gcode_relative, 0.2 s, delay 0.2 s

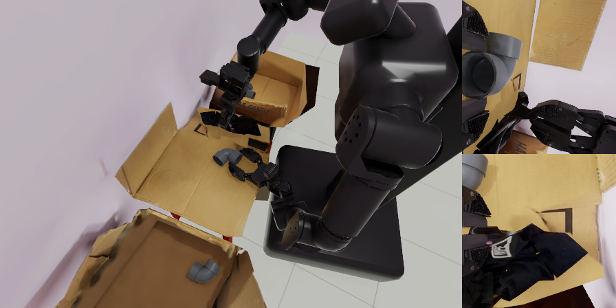R 387 -103 178, 13 6 -99, -32 -94 -10, 9. L 325 16 115, 87 -48 -10, -47 -87 15, 57. Camera 231 543 1031, 11 -51 -86, -98 -21 0

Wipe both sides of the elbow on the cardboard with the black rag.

T1 G91 G1 X-14.0 Y33.3 Z4.4 A-1.3 B0.5 C-0.4 S0.0
T2 G91 G1 X0.0 Y0.0 Z0.0 A0.0 B0.0 C0.0 S15.9
